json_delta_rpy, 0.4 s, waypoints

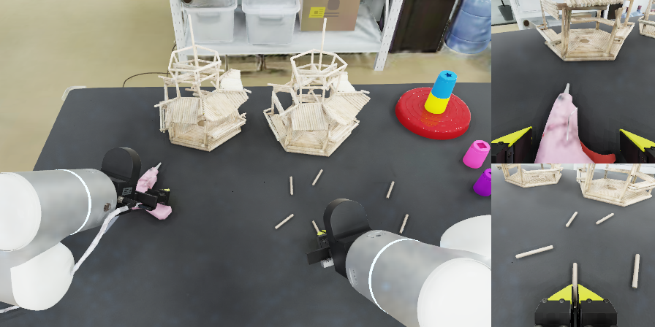R 506 -95 15, 67 23 -71, 32 -95 0, 3. L 627 265 16, 66 -25 -71, -35 -94 0, 84. Camera 94 41 690, 67 2 -74, 0 -100 -2

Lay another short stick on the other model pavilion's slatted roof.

{"right": {"position": {"x": 113.8, "y": 21.0, "z": 93.6}, "rotation": {"roll": 20.9, "pitch": 1.6, "yaw": -9.2}, "grip": 0.00}, "left": {"position": {"x": -0.1, "y": 0.0, "z": -0.1}, "grip": 1.00}}
